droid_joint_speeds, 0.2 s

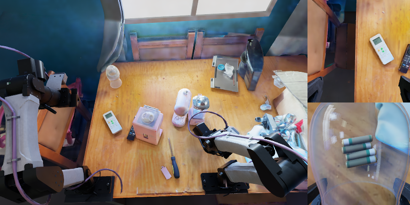R joints 27 75 17 -31 47 82, 177 -347 35, 34 -64 -69, -84 -54 8, 79. L joints 14 75 90 -80 6 10, 272 347 303, 43 -1 -90, 3 -100 2, 90. Camera -120 -10 861, 55 1 -83, -3 -100 -3

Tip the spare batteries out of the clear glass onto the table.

[0.22, 0.44, -0.04, 0.18, 0.36, 0.38, 0.24, 0.00, 0.00, 0.00, 0.00, 0.00, 0.00, 0.00]
